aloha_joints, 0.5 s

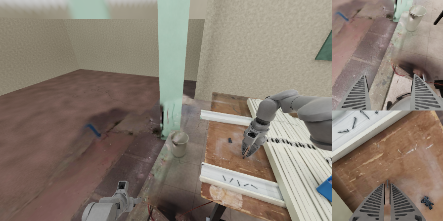R joints 31 -36 -126 -20 6 54 53, 565 -446 34, 1 0 -100, 78 63 0, 13. L joints 69 0 0 -101 -1 53 0, 423 230 -187, 49 -1 -87, 0 -100 1, 119. Base. Camera 50 26 670, 84 -1 -54, -1 -100 0
[1.196, 0.009, -0.003, -1.765, -0.013, 0.933, -0.006, 0.99, 0.536, -0.632, -2.198, -0.343, 0.110, 0.946, 0.927, 0.11, 0.000, 0.000, 0.000]

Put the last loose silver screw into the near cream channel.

[1.196, 0.009, -0.003, -1.765, -0.013, 0.933, -0.006, 0.99, 0.517, -0.628, -2.179, -0.343, 0.030, 0.951, 0.859, 0.11, 0.000, 0.000, 0.000]
